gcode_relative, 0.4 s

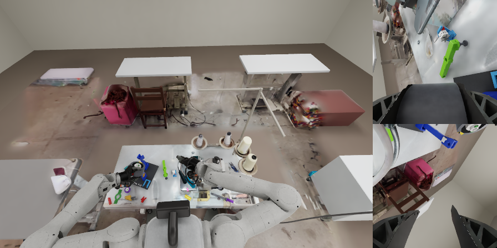R 413 -22 350, 65 65 -39, -22 65 72, 43. L 386 248 224, 50 -63 -59, -51 34 -79, 56. Camera -71 -56 1216, 66 -2 -75, -5 -100 -2

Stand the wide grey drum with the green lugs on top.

T1 G91 G1 X-16.0 Y95.7 Z-23.8 A-30.9 B-11.3 C22.8 S36.1
T2 G91 G1 X-29.1 Y-7.8 Z12.8 A13.3 B-18.1 C-30.6 S43.2
